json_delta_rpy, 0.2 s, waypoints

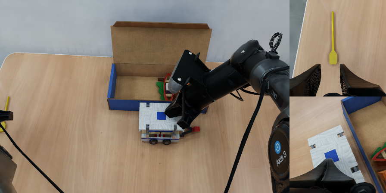R 298 -14 109, -3 61 -79, 93 -28 -25, 0. L 261 427 63, 34 6 -94, 18 -98 0, 30. Camera -30 23 655, 56 4 -83, 7 -100 0

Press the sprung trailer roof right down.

{"right": {"position": {"x": -1.1, "y": 0.0, "z": -16.1}, "rotation": {"roll": 0.0, "pitch": 0.1, "yaw": 0.8}}, "left": {"position": {"x": 7.0, "y": 0.0, "z": -24.8}, "grip": 0.31}}
